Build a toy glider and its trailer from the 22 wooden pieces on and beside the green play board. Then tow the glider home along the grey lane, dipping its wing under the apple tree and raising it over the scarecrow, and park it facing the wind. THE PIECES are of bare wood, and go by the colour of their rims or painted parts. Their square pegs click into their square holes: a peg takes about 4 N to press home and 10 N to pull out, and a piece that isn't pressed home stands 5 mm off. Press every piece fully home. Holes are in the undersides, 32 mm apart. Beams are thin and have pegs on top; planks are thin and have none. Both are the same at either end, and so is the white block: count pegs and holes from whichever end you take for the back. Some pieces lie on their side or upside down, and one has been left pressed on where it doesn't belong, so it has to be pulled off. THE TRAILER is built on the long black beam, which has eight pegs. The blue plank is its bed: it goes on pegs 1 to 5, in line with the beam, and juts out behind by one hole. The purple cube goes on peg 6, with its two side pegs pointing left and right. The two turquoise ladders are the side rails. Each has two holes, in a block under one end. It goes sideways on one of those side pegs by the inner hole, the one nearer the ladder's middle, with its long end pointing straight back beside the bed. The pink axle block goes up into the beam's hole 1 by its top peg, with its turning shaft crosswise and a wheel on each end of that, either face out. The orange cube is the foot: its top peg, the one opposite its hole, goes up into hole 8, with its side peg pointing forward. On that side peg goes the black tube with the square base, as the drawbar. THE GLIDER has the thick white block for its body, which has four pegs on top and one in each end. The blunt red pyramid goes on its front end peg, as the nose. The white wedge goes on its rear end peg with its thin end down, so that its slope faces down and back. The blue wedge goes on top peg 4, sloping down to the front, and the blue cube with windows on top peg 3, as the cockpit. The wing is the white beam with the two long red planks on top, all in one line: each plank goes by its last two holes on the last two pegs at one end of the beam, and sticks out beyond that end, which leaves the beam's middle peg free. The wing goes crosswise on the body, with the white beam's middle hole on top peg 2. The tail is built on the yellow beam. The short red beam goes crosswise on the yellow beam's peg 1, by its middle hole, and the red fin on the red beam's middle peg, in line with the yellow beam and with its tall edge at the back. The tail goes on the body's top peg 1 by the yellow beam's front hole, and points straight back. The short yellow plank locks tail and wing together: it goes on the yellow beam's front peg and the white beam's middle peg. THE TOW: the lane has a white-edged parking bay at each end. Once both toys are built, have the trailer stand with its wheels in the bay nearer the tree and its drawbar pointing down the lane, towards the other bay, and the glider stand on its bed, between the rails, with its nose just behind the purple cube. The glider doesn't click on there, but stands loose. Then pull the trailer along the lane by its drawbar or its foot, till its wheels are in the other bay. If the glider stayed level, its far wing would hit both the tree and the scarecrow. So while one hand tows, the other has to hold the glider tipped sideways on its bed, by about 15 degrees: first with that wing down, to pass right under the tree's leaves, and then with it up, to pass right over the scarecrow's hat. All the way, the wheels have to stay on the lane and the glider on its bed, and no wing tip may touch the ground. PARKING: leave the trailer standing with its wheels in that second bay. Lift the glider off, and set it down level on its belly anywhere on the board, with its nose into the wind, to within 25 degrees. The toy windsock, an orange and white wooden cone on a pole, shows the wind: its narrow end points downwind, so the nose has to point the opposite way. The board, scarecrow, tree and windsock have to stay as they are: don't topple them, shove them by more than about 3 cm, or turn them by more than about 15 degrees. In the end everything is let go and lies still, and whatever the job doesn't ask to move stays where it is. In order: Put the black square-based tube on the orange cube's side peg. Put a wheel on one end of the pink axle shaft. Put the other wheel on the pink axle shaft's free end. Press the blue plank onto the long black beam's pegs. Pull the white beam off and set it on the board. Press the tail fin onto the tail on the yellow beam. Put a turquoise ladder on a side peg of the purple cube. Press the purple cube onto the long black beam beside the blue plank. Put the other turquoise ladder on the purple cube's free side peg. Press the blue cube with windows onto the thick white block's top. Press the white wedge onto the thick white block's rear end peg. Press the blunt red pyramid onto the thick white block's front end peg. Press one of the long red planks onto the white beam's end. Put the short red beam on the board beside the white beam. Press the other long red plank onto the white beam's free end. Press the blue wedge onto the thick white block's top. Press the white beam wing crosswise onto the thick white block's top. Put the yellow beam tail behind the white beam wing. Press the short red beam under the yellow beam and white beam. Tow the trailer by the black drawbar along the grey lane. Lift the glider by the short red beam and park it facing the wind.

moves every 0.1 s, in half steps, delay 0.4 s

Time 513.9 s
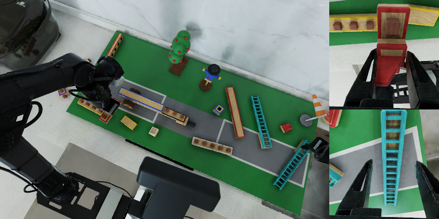C573 R633664255505600505574500432053 L445651296498600494587499451031

L434498535506496498490
L432504536504494500490
L434508535504494500490
L444514532
L453514528505496502490
